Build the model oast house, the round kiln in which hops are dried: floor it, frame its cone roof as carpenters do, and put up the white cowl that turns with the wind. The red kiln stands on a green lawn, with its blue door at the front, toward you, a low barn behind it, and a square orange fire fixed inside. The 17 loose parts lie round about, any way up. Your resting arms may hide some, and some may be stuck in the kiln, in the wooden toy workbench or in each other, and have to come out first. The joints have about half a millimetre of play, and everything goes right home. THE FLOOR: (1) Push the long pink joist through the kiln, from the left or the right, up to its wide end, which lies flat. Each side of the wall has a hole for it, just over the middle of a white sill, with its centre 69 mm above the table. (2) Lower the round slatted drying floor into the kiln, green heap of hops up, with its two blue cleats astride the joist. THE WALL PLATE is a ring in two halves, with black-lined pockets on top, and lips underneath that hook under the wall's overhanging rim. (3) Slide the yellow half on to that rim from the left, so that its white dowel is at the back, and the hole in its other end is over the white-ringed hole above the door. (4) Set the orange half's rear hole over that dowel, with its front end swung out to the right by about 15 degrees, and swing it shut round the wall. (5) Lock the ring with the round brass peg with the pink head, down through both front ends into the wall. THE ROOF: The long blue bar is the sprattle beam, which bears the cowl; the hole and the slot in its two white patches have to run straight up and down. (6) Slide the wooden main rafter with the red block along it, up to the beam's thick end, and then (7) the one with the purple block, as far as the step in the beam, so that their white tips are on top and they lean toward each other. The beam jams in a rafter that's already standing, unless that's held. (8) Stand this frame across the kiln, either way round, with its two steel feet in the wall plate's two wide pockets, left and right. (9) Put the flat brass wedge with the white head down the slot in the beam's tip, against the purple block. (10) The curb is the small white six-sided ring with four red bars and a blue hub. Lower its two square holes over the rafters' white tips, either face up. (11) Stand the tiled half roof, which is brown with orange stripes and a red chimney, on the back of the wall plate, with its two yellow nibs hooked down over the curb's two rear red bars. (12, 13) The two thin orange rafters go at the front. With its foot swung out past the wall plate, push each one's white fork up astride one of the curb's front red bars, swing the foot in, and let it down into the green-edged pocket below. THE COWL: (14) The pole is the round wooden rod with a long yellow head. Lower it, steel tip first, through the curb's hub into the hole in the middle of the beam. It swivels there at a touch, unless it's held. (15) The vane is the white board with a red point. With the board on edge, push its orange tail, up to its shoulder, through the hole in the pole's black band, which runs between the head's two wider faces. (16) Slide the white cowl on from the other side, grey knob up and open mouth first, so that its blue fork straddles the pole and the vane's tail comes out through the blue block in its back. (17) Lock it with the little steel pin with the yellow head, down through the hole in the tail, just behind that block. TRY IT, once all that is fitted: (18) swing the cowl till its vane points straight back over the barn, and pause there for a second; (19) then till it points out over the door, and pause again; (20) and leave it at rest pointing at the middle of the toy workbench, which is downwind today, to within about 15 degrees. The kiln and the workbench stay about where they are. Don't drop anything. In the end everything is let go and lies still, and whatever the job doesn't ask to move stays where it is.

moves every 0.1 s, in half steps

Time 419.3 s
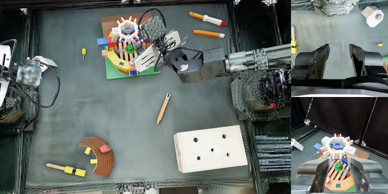C577 R494666335445548568421497439031 L411660294500600501507499600037

R525468443500494502500 L542504494506542498500
R499464446499484512500 L543504492506544498500
R473460454499476520500 L545504493506544498500
R474476472499480516500 L530502494502528498500
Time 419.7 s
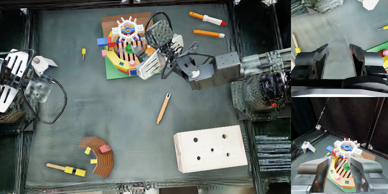C577 R493658327435543563428490432031 L418662293501600504533496594037

R470474468499478516500 L530502494502526496500
R466466462499474520500 L535502492504534496500
R474476468499478516500 L529502492504526498500
R476472465497476516500 L529502490504528498500
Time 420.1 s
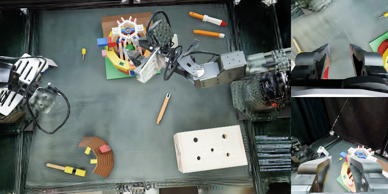C577 R488652322423535554438482424031 L422663292502600506547494588037

R473466456497472518500 L533502490504534498500
R480478465497478512500 L527500492502528496500
R482476461499474512500 L529502490502528496505
R481470451497470514500 L533502486504534496505
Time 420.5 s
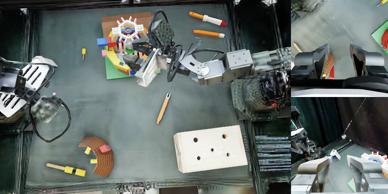C577 R483644314412526539454474415031 L427664291504600507564492577039

R486478459499476510500 L527502488504526498500
R493480453500474508500 L529502486504528498500
R493474444497466510500 L533502484504534498500
R495482452498472508500 L527500488502526496500
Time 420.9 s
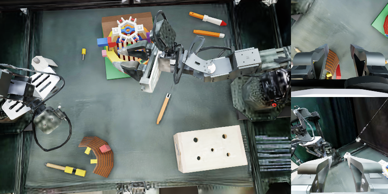C577 R481636306404519523472470409031 L432665288505599509577491563041

R501488450498472504500 L527502484502528496500
R504486438500466504500 L533502482504534496500
R505492450498474502500 L527500486504528496500
R511496447500470500505 L527502484504528496500
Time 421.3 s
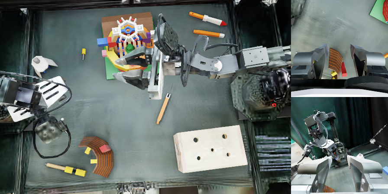C577 R482631297401515505490469406032 L436667286507599510587489548041

R516496437500466498505 L531504480504534496500
R513502449500472498500 L525502483502526498500
R521506447500470494500 L525500479502528498500
R525508443500468492500 L529502478504534498500
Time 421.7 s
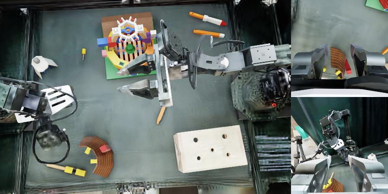C577 R485629287402514487508469405036 L440669283508599511594489532041

R523514453501474490500 L523500481504526496500
R514516475504486492500 L513496489500512496500
R522520467507480490500 L517498485502520496500
R537520448505470486500 L527502478504532496500
